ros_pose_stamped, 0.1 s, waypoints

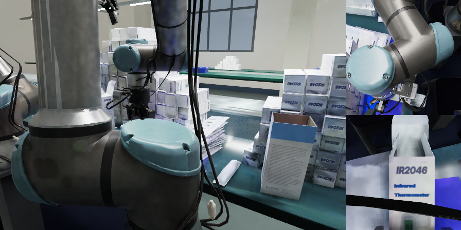R 323 26 55, 0 0 -100, 24 97 0, 62. L 258 98 428, 0 -35 -94, -100 -1 0, 81. Camera -245 -486 347, 80 53 -29, 55 -84 0
right_pose: {position: {x: 0.3228, y: 0.0261, z: 0.0553}, orientation: {x: 0.119, y: 0.993, z: 0.000, w: 0.001}}
right_gripper: {position: 0.0615}
left_pose: {position: {x: 0.2580, y: 0.0985, z: 0.4280}, orientation: {x: 0.699, y: -0.693, z: 0.125, w: 0.125}}
left_gripper: {position: 0.0813}

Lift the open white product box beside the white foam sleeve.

right_pose: {position: {x: 0.3233, y: 0.0261, z: 0.0481}, orientation: {x: 0.119, y: 0.993, z: -0.002, w: 0.000}}
right_gripper: {position: 0.0610}
left_pose: {position: {x: 0.2582, y: 0.0985, z: 0.4280}, orientation: {x: 0.699, y: -0.694, z: 0.125, w: 0.123}}
left_gripper: {position: 0.0819}
